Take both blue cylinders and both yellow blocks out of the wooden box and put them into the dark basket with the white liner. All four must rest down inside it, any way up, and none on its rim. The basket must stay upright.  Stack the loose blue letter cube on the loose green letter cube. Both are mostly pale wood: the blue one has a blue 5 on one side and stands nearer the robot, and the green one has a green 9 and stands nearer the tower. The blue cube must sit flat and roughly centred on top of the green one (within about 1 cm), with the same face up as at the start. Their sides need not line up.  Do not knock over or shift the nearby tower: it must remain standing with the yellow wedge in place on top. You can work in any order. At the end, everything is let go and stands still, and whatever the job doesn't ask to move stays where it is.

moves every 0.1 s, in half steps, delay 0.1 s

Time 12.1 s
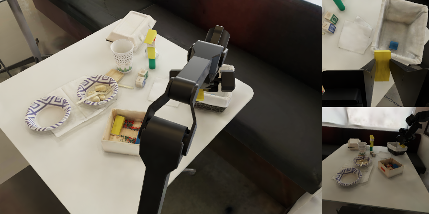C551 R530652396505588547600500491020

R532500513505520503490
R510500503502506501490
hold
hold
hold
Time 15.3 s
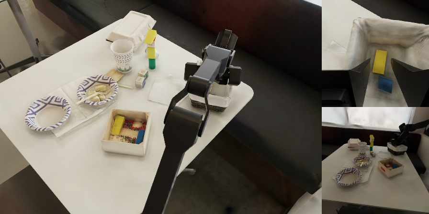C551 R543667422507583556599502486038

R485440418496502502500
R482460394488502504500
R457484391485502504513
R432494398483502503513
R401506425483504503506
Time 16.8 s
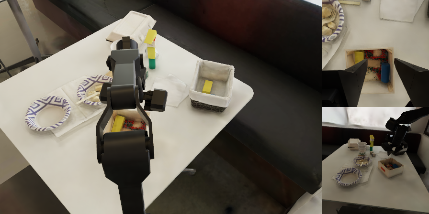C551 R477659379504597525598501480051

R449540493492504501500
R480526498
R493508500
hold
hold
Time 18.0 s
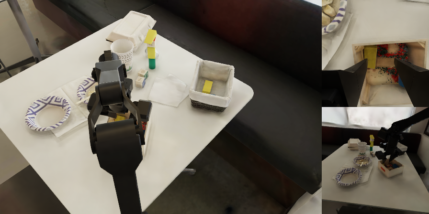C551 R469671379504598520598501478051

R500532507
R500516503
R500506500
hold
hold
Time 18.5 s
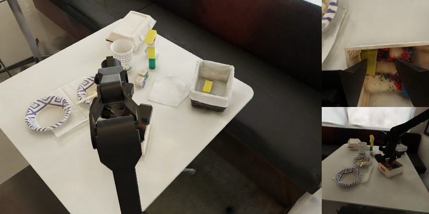C551 R469677380504598520598500478051

R501504498
R501506498
R500508500
R500508500
R501508498
R500500500
R500500500
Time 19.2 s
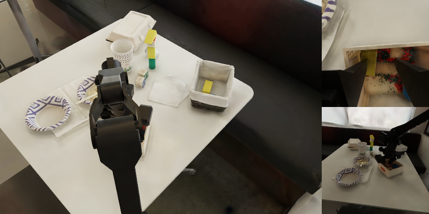C551 R469677380504598521598501478051

hold
hold
hold
R510504497
R519504494
R526504491
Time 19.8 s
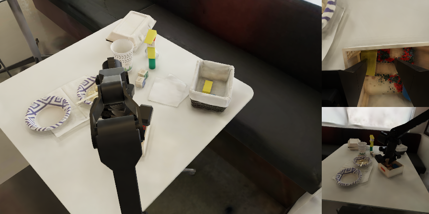C551 R470677380504598521598501478051

R527504490
R513488492498504503492
R495474494495506507492
R472474498491512516500
R460482498485518524500
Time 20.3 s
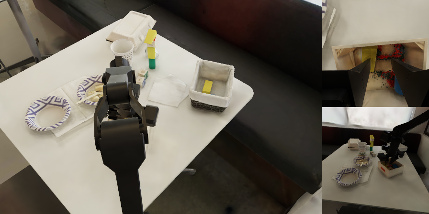C551 R472675379501598518597503475042

R472492498490514517500
R491498499497506505500
hold
hold
hold
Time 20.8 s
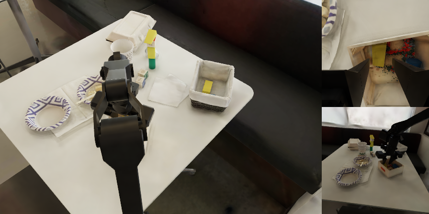C551 R468674378494599513594510467043

hold
R499516509500506503500
R500532517500514503500
R500536514500510500500
R499532509
R500518503500500500460
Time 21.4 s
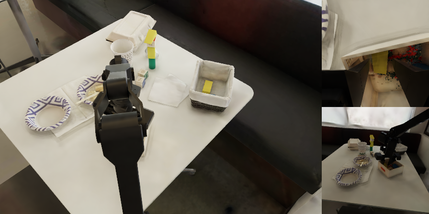C551 R468679380494599513592511462043

R500506500500500500460
R500502500500500500473
R500500500500500500479
R500500500500500500479
R500500500500500500479
R501472496
R504446491
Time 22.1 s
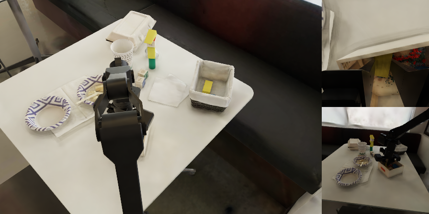C551 R468680381494599513592511462022

R506414487
R509398484
R543408501507500497490
R580430515513502492490
R613458531516502487490
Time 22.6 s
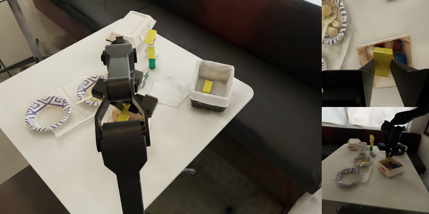C551 R474660379495599516592511462022

R625474538518502486490
R630482541519500487490
R629482540519500487490
R629480540520502485490
R629480540520502485490
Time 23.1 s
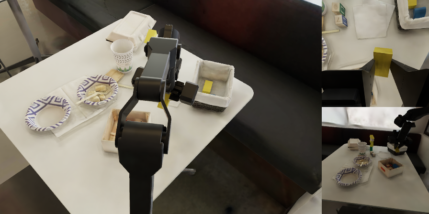C551 R505654389506595532593507463022

R624484539520500485490
R620486538519500487490
R596492531514500490490
R573494525510500493490
R535498513505500496490
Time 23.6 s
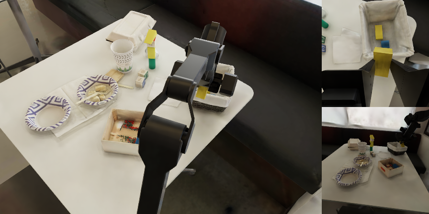C551 R534651397516588545593502463022

R511500505
hold
hold
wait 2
R515500523503502500490
R529504545504504498490
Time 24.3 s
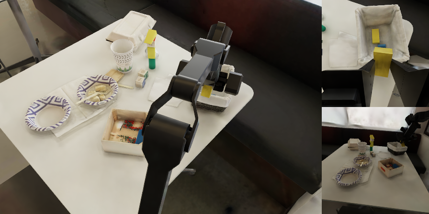C551 R537651399517587547593501463022

R546508570507504497490
R553512581507506497490
R549532576507506497490
R540552565504506498490
R526570543
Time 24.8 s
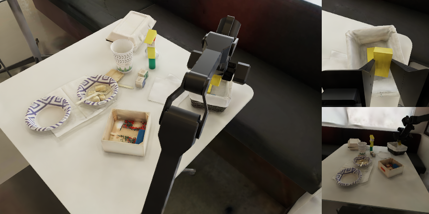C551 R548657416521584550591502459022

R516574529499504502490
R509560519
R507546515
R504520508501500498519
R500506503501500498519
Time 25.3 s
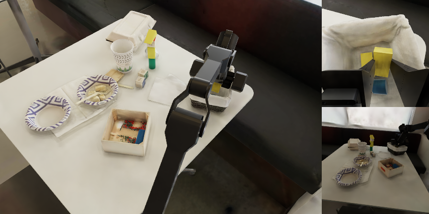C551 R551671422522584549590502457022

R500502500500500500518
hold
hold
hold
hold
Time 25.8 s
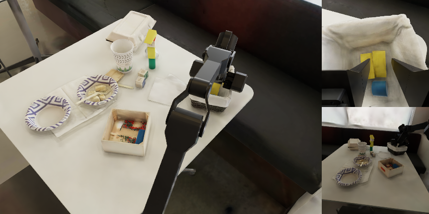C551 R551672422522584550590502457040

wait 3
R497474490
R495450479
R485430460497494498500
R474426443492488497500
R462448419479464495500
R451470406470444494500
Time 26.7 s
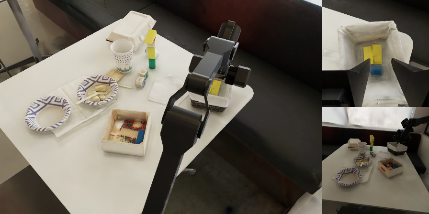C551 R548658413520586547593499463040

R434490407466434493531
R421498414466434493531
R405502430467434491519
R401502442468434490500
R394504449468432490500
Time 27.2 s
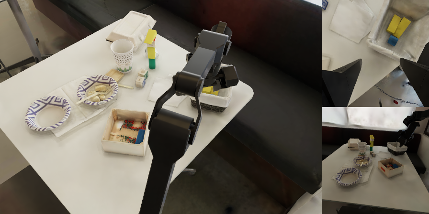C551 R529655393503596528598491520073

R390506451466432488500
R386506453465434490500
R386506453467434491500
R388506455468434490500
R393508454468432490500
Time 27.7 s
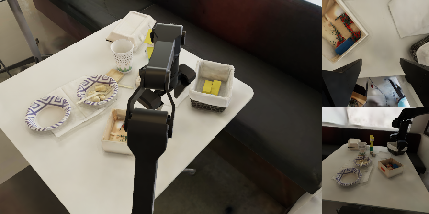C551 R500656382502600501569498572072

R406514456468436490500
R419522459469438492500
R439532464471450492500
R454538468475462494500
R479526481486480495500
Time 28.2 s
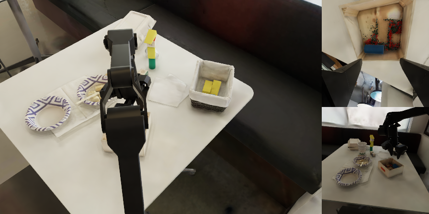C551 R479661371513597479525518595072

R495510494496494499500
hold
hold
hold
hold
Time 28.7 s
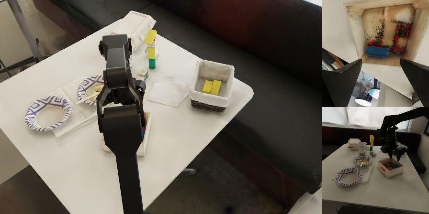C551 R478664370516596476521521596072

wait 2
R503522490496498499500
R506546482492498497500
R509554480494500498500
R509552484
R509540487
R505530489
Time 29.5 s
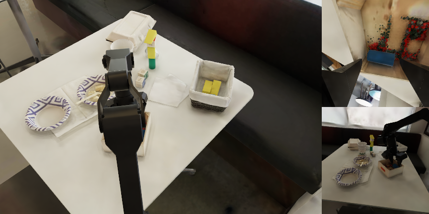C551 R479674366516595472521524595072

R506526495
R507528500
R504518501500498500460
R502506501500500500460
R500502500500500500460
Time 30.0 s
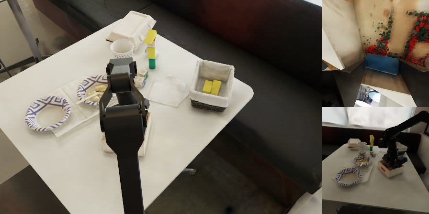C551 R480679365516595473520524595054

R500502500500500500460
R501500498500500500460
R501500498498500499460
R495476507503500500490
R491450513507500500490
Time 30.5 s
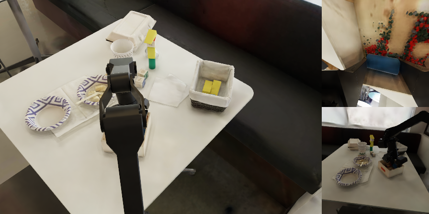C551 R480679365516595473520524595052

R485418524512500501490
R483402527513500502490
R504412532521516505490
R529434535524532507490
R558464539527552510490
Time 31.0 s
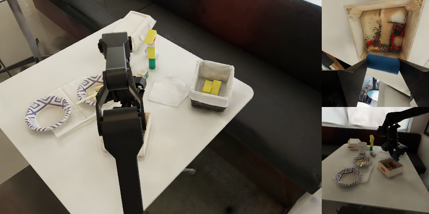C551 R479660372513598483526513596051

R574480540529562511490
R583490539530568514490
R583490539531566515490
R583490539531566515490
R583490539530566514490
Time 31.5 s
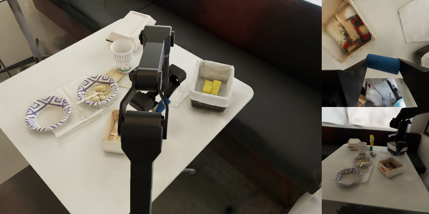C551 R499655382500600505572496569051

R583490539530566514490
R583490539531566512490
R578490538531566512490
R577492537530568514490
R578494538531564512490
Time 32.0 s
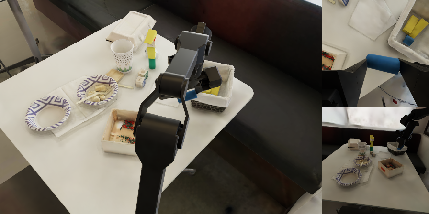C551 R520653391502595531599493516051

R585494539532562510490
R568496531526548509490
R550498523520536507490
R524498512509518504490
R508500503502506501490
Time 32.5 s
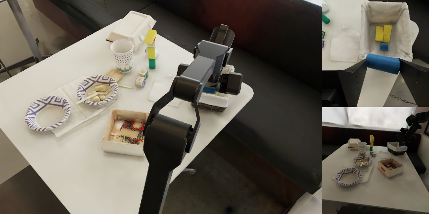C551 R536653398512587547596502472051

hold
hold
hold
hold
R511506520496500499490
R519516538489500502490
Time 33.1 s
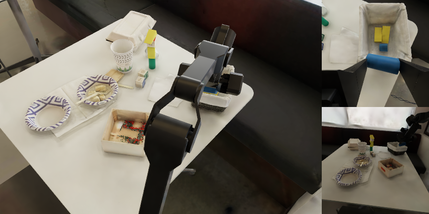C551 R537653399512587547596502471051

R524538546485500504490
R520554544484500506490
R514562532485500504490
R509560521486500502490
R504548515492498501490
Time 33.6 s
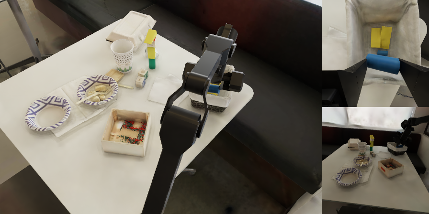C551 R541664408510593536596501471051

R501538513
R503518507500500500520
R500506503500500500520
R500500500500500500519
hold
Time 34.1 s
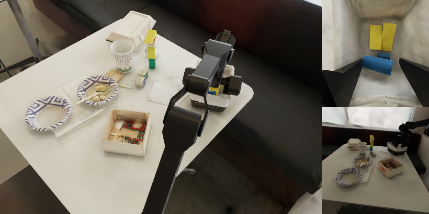C551 R542671410509594533596501472071

hold
hold
hold
R495474489
R492450477
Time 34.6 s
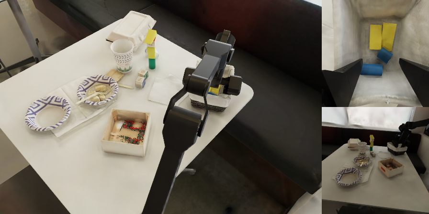C551 R542670410509594533596501472070

R477426457503500500500
R464418443506500499500
R427442448511498498477
R395468458517498497477
R375492492520498497489
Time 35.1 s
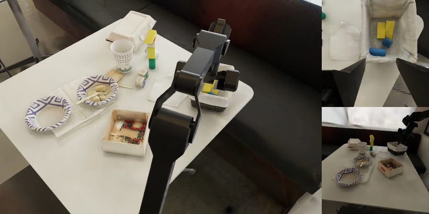C551 R531654399510592539596501473048

R373502523521498495509
R375506541521498495500
R373508545520498497500
R374508546518498496500
R375508549518498496500
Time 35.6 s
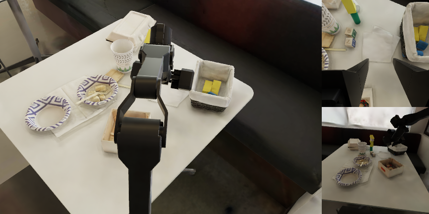C551 R499654406513583554597501475046

R389524553521498495500
R404538559521498495500
R446548552515498496500
R479548544511498498500
R501526526506502499500
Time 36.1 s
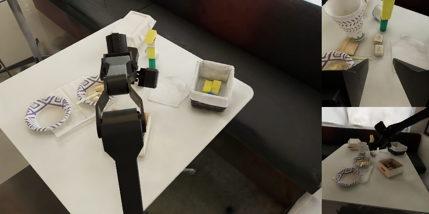C551 R476663419514574566598501478046

R499510509
hold
hold
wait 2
R508522516
R514546532503498500500
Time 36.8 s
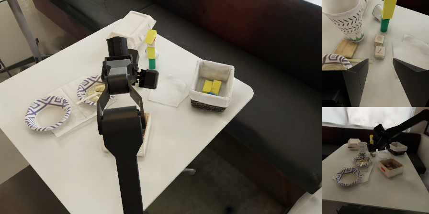C551 R476666422515573567597501477046

R515562545
R512564548
R508550540
R507536532
R504518518500500500476
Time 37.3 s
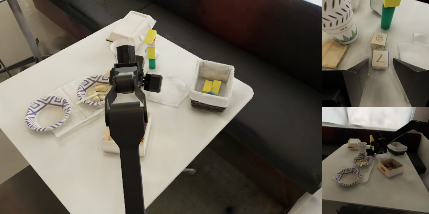C551 R480679431515572568597501478046

R501506506500500500476
R500500500500500500488
R500500500500500500495
R500500500500500500495
R500500500500500500495
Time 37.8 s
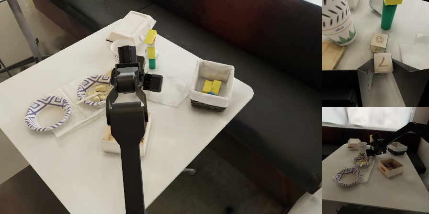C551 R480681433515572568597501478027

R500478500500500500505
R500456500497502500500
R501446508
R501448516
R502472511
R502494504
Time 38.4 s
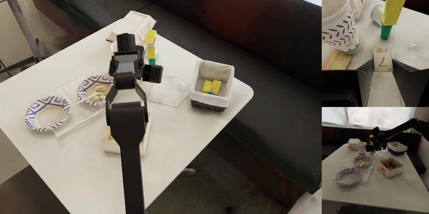C551 R480671435515573567597501477027

hold
hold
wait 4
R503500520500502500500
R505500541
R508506540
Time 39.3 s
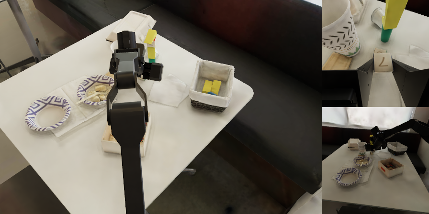C551 R480671438515573567597501477027

R507510532
R506514519
R501516508
R502510501500502500518
R501506498500502500518
